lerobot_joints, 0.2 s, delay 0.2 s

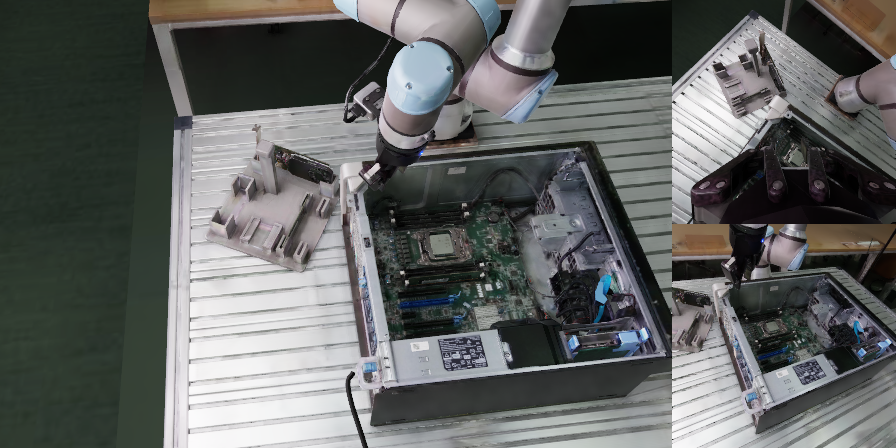R joints 47 -103 117 -93 -100 -77, 307 -166 223, -26 -2 -96, -56 81 14, 42. Camera 943 -330 1055, -55 6 -83, 11 99 0
{"j1.pos": 47.3, "j2.pos": -103.3, "j3.pos": 116.8, "j4.pos": -93.5, "j5.pos": -100.3, "j6.pos": -77.0, "grip.pos": 47}

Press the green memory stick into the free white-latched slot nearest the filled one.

{"j1.pos": 31.5, "j2.pos": -87.5, "j3.pos": 108.4, "j4.pos": -93.2, "j5.pos": -105.1, "j6.pos": -51.0, "grip.pos": 26}
